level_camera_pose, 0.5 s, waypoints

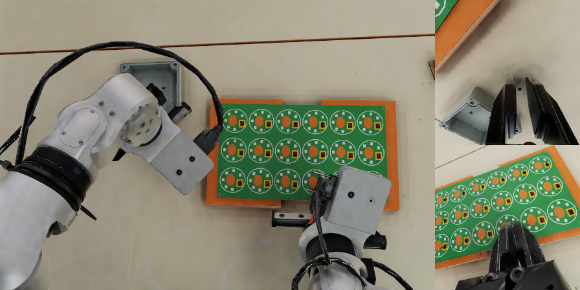R 69 650 122, 3 64 77, 100 0 -4, 1. L -133 678 182, 1 100 1, -69 1 -73, 12. Camera 690, -8 96 26, 100 8 0
R517662281503564577600500496001 L467669295501600501431501427012

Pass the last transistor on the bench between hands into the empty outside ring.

R517664281503564577600500496000 L467669295500600501431501427000
